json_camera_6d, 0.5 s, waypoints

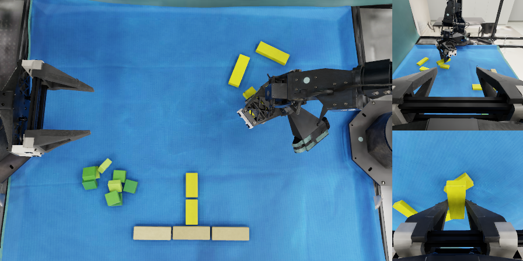R 149 -64 781, -13 6 99, -79 60 -14, 27. L -183 -34 542, 99 3 12, 0 97 -24, 68. Camera 801, 2 -23 -97
{"right": {"position": [0.149, -0.064, 0.781], "rotation": [0.603, 0.797, 0.025, -0.787, 0.600, -0.140], "gripper": 0.027}, "left": {"position": [-0.183, -0.034, 0.542], "rotation": [0.123, -0.241, -0.963, 0.001, 0.970, -0.243], "gripper": 0.068}}

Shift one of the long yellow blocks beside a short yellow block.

{"right": {"position": [0.092, -0.026, 0.778], "rotation": [0.613, 0.789, 0.037, -0.777, 0.610, -0.156], "gripper": 0.014}, "left": {"position": [-0.183, -0.034, 0.542], "rotation": [0.121, -0.243, -0.962, 0.001, 0.970, -0.244], "gripper": 0.068}}
